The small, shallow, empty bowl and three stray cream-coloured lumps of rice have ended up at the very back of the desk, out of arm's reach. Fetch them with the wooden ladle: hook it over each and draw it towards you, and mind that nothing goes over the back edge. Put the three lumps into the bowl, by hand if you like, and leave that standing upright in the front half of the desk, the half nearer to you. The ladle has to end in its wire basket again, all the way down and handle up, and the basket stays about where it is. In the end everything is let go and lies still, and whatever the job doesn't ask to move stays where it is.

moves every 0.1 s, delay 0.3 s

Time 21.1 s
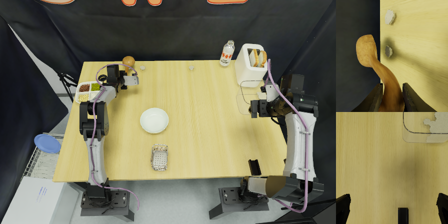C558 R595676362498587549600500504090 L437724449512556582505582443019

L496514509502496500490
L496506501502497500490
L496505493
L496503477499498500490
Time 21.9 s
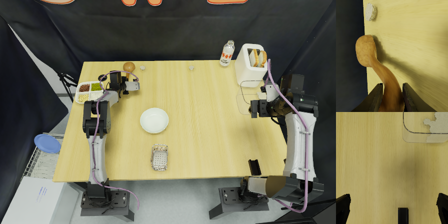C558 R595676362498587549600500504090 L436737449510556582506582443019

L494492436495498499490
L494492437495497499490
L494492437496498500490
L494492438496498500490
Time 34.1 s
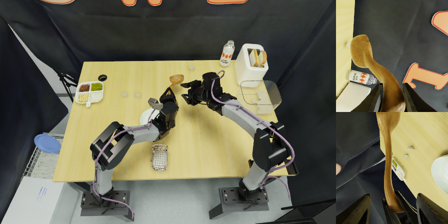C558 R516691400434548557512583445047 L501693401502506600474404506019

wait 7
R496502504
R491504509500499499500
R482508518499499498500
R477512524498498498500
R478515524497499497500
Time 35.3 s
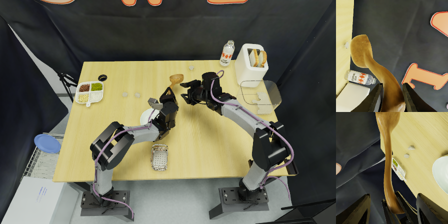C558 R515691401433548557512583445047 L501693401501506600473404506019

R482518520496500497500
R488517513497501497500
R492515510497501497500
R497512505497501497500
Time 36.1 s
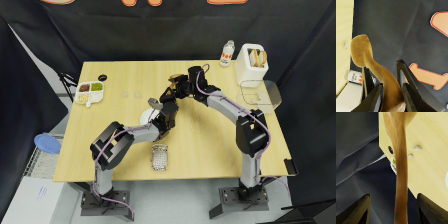C558 R502696412431548554515582445047 L501693401501506600473404506019

R504503502499503499488 L501504499
R504503502499503499488 L501504499
R504503502499503499488 L501504499
R504503502499503499490 L501504499
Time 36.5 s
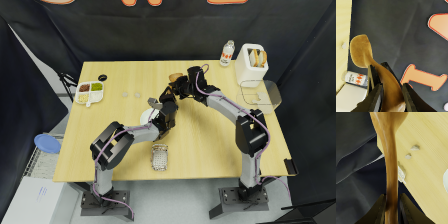C558 R501697411431550553517582445013 L501692402500504600472404504019

R504503502499503499490 L501504499
R504503502499503499490 L501504499
R504503502499503499490 L501504499
R504503502499503499490 L501504499
R504503502499503499490 L501504499
R504503502499503499490 L501504499
R504503502499503499490 L501504499
R504503502 L501503499
R503503502 L500503499
R503502502 L500503499
R503502501 L500503499
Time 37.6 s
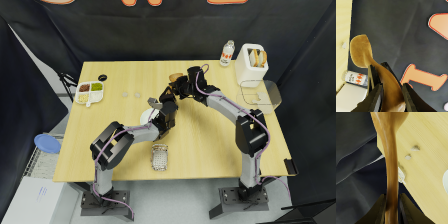C558 R501697411432550553517582445013 L501692402500505600472404504019

R503502501 L500502498
R503502501 L500502498
R503502501 L500502498
R503501501 L500502499
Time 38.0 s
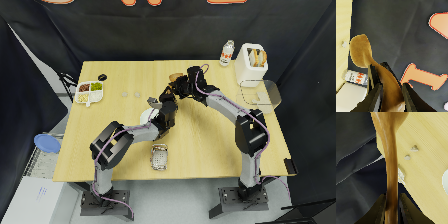C558 R502697412432550554517582445013 L501692402501505600472404505019

R502502501 L500502499
R502501501 L500502499
R502501501 L500502498
R502501501 L500502499
R502501501 L500502499
R502501501 L500502499
R502501501 L500502499
R502501501 L500502499
R502501501 L500502499
R502501501 L500502499500500501527
R502501501 L500502499499500501527
L500501499500500501521
R496499497501495500490 L497497502
R494498495502493500490 L493494505501498496500
R493498494502493500490 L493494505501498495500
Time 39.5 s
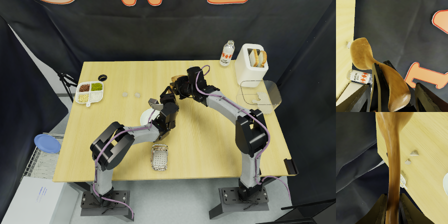C558 R503698413436552557514580442013 L502694400502507600476403507045

R493498494502493500490 L494493505502498495500
R493498494502493500490 L494492505502498495500
R494498495502493500490 L493492501502498495500
R494498495502493500490 L493492497502498494500
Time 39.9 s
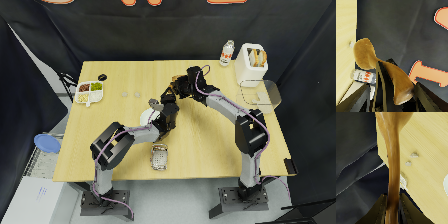C558 R504698413437552557513580442012 L503695400503507600478403508045

R494498495502493500490 L493491486502498494500
R493496496503493501490 L492488476502498494500
R495494499507492498490 L489488471501498499500
R498494502511491494490 L485485474501498503500
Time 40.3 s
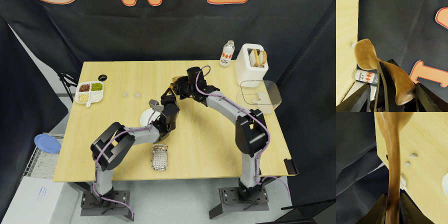C558 R504699413437553557514579441012 L503696399503508600479403508045

R503498507519488483490 L475487492499499513500
R509500513526486474490 L468492506497500523500
R515502521534484464490 L464501519493503534507
R520503527539483457490 L460508527490505542507
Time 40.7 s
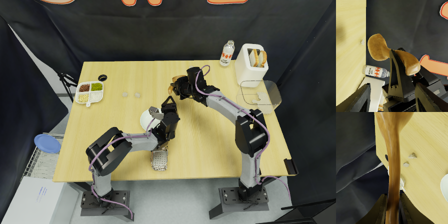C558 R504699413437553557518581444012 L503698389506511599486402512045

R523501530540483452490 L461513529488509545507
R524499531541482448490 L465512529486512545500
R524498531539482445490 L469507530486516543505
R524497532537482443490 L470503530485518541500
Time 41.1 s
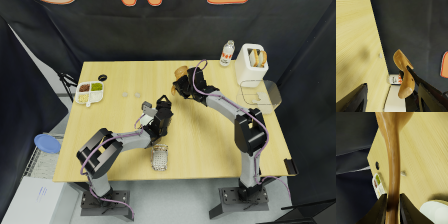C558 R508702418446554565549583471012 L492703392503524597523405522052

R524496533534482441490 L470507530484520539505
R524495533532483440490 L469512529482521537500
R525493533529484439490 L469520528480522535505
R525493532526484438490 L468526527478523534500
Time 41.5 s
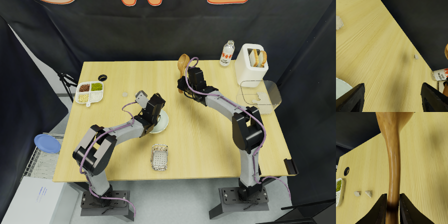C558 R515705426462553576585553506012 L481709400502543590565431532058

R525493533522485437490 L467526525477525530505
R525493532519486436490 L466524525477526527500
R525494532516487435490 L466522525477527523505
R525495530513488434490 L466522524478528520500
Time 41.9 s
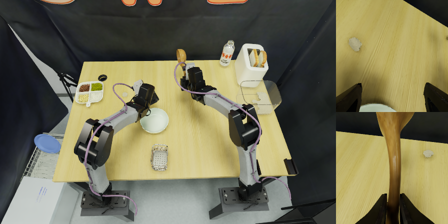C558 R523708435478548585596495527012 L471715409501562578590466526063

R525496530509490434490 L468521520479526516500
R526496530506491434490 L470520516480524513500
R525496531503492436490 L476514510484519509500
R526498530500493437490 L482509506488514505500
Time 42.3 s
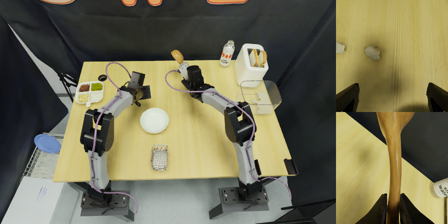C558 R530709444496543590572438532012 L461722418503579561600493505068

R524504532499495446490 L487504501492507502500
R522510534498496455490 L491500502496502500500
R518516535498496469490 L492497504
R514520534498496480490 L492495506501497498500
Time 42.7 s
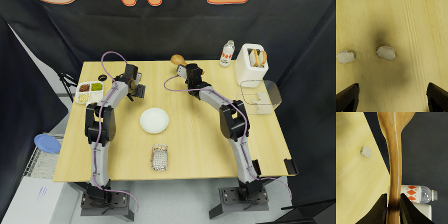C558 R537711453514535593521408532012 L454728421505589546599503484068

R509515526499496488490 L492494509502496497500
R504511519499496493490 L492494510503495497500
R499505510499496495490 L492494510503495497500
R496500506499496497490 L492494510503495497500
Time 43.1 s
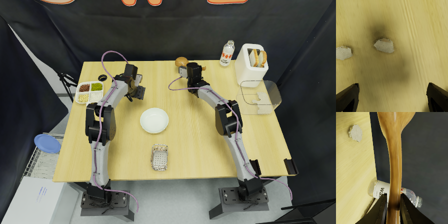C558 R543718464522530593493406532012 L454729419506591542598503479068

R495499503499496498490 L492494510503495497500
R496500503499496498490 L491494510503494497500
R496501503499496498490 L491494510503494497500
R496501503499496498490 L491494510503494497500
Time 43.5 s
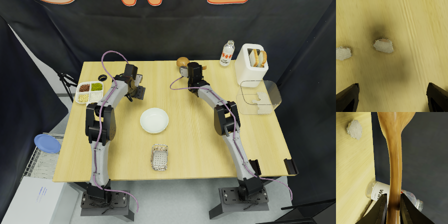C558 R544720467523529593490406532012 L454729419506591542598503479068

R496501503499496499490 L491494510503494497500
R495501503499496499490 L491494510503494497500
R496501503499496499490 L494494510503495497500
R496501503499496499490 L495494509502496498500
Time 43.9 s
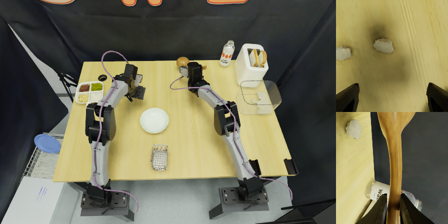C558 R544719467523529593489406532012 L454729419506591542598503479068

R496501503499496499490 L497495507502497498500
R496501503499496499490 L500496505
R495501503499496499490 L500499503
R495501503499496499490 L500499503
R496501503499496499490 L500499503
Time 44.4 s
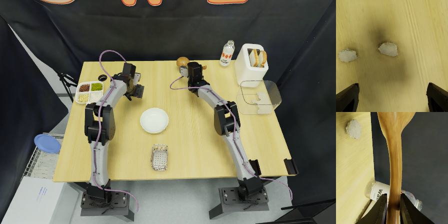C558 R544719467523529593489406532012 L453727421506590543598502481068

R496502503499497499490 L500499503
R495502503499496499490 L500499503
R496502503499496499490 L500499503
R496503502499496499490 L500499503
R496503502499496499490 L500499503
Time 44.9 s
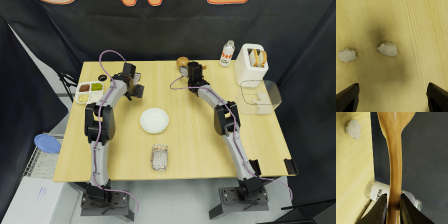C558 R544719467523529593489406532012 L453727421506590543598502482068

R496503502499496499490 L500499503
R496503502499496499490 L499499502
R496503502499496499490
R496503502499497499490
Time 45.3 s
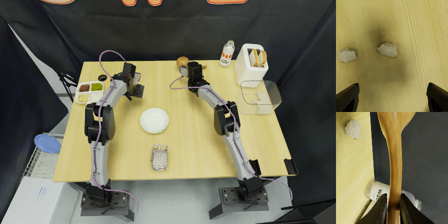C558 R544719467523529593489406532012 L453727421506590544598501483068

R497502502
R498502502
R499501502
R499500501
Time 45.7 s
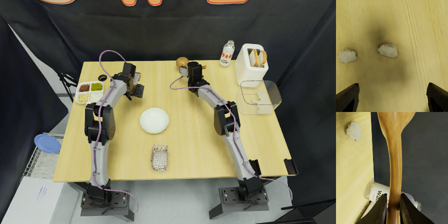C558 R544719467522530593488406533012 L453727421507590544598501483068

R499498501
R499498501
R499498501
R504499503 L501501501500494500500
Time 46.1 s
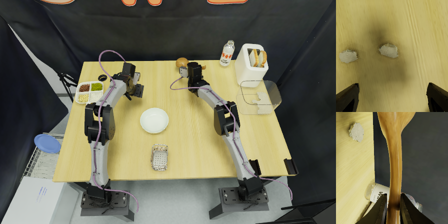C558 R543720467522530593488406533012 L453727421506590544599501483068

R508500505501500499490 L502502501500489500500
R520501510501501498490 L503504502500477500500
R529502514501501497490 L504506502500468500500
R536502517501502496490 L505511503500468501500
R538503517501502496490 L502515502499472501500
R529508514501501496490 L495523504498480502500
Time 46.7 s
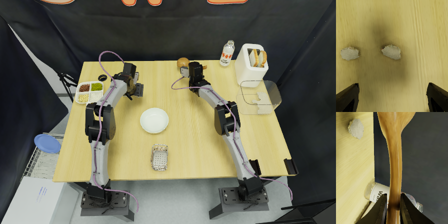C558 R546721469522530593487407533012 L452728423502589545600499496068

R519515510500500497490 L490528507498487503500
R507523506 L490533510498493503500
R500527504 L491534514499496503500
R495523502 L493529515500498503500
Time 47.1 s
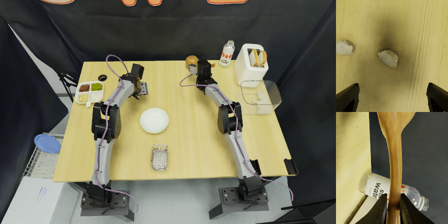C558 R560723474528528592485407533012 L455733425493589545598498520068

R495519502 L492524515501498503500
R496513496 L493518512502498503500
R497509491501498499490 L494516509502499503500
R498503478 L495512506502499503500
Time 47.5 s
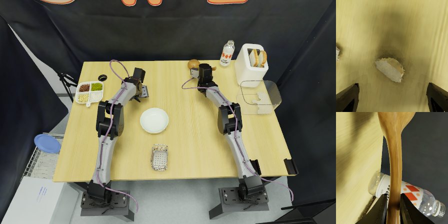C558 R562731475528529592483408534012 L454745429491591542597499523068

R500496467496497496490 L495509504
R501494455494497495490 L495509501
R500493450494496494490 L495509498499500503500
R500494446495496494490 L494509497498500503500
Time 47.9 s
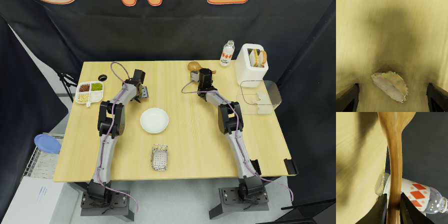C558 R563735472528525593486406530012 L454749432491590544597498524068

R499494445495496494490 L494509496497500503500
R499494444495496494490 L494509495497500503500
R500494443495496495490 L495509495497500503500
R501495442495496495490 L495509495497500503460
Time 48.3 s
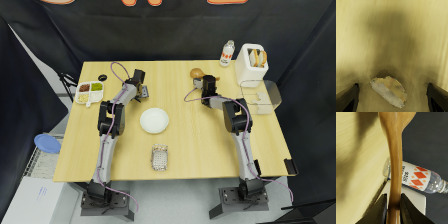C558 R566733456527528592483407533012 L454748433491589545597498524068

R502495441496496495490 L495509495497500503460
R502496444496496495490 L495509495497500503460
R502496446497496495490 L496509495497500503471
R501497454497497496490 L497509494497500503479
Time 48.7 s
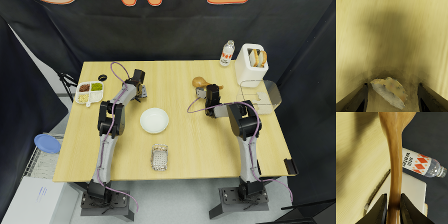C558 R569732438526530592479409535013 L453749433491589545597498524040

R500497461497497497490 L497509494497500503480
R499497473497497497490 L497508494497500503480
R498496481498498498490 L497508494497500503490
R497486490498498498490 L497508494497500503490
